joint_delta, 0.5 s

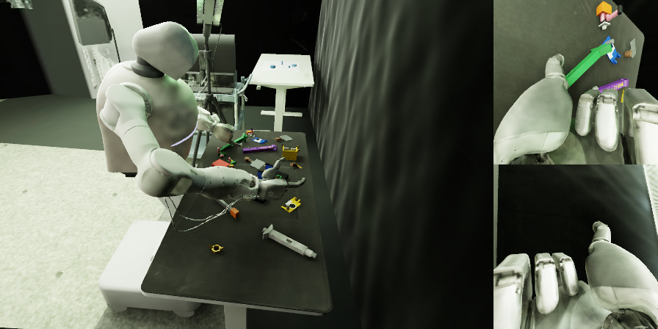R joints 72 -48 -9 85 2 -33 26, 571 -136 185, 55 83 11, -71 40 58, 95, tips -67 -41 197, -71 -154 195, -28 -80 96, -7 -84 89, 10 -90 78. L joints -35 -34 92 120 132 11 8, 288 378 48, 45 71 -54, 85 -52 3, 93, tips -56 43 197, -57 151 197, -26 77 97, -6 79 93, 13 85 83. Camera 473 -1095 816, -6 84 -53, 100 7 0

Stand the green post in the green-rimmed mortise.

R500500500500500500500501i500500500 L513503497473506482488458t508522500i510475501
